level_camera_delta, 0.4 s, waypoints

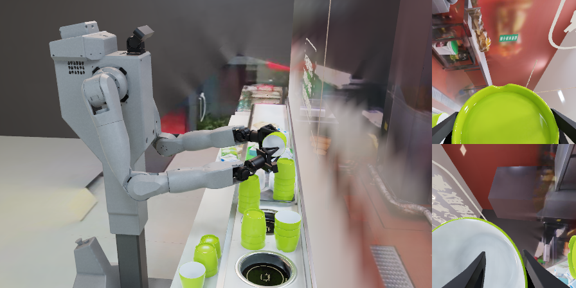R 280 668 1722, 83 -25 49, 20 97 16, 35. L 289 633 1785, 73 -9 -68, -13 -99 -1, 85. Base. Camera 989, 0 34 94, 100 0 0

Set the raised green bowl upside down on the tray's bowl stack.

R480500480500500500501 L498496508503502496493 B500500500
